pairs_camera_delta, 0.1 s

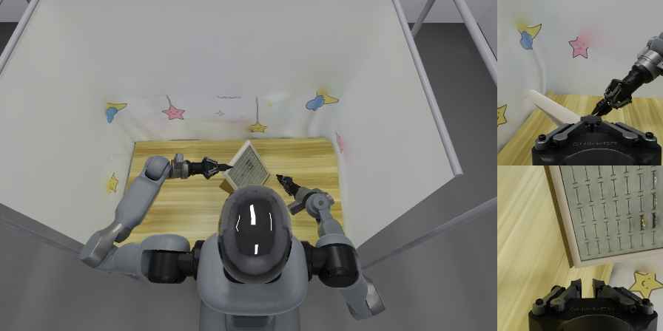R 136 55 1397, -45 -36 82, -33 -78 -53, 15. L -73 6 1265, 93 -3 36, 20 87 -44, 0. Camera 1331, 0 -47 -88

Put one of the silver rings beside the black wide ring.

R: position x=-48 y=-21 z=-42 rotation rx=+3.5 ry=-1.8 rz=-5.3 grip=-1 | L: position x=-1 y=+5 z=+5 rotation rx=-0.9 ry=-0.5 rz=+0.3
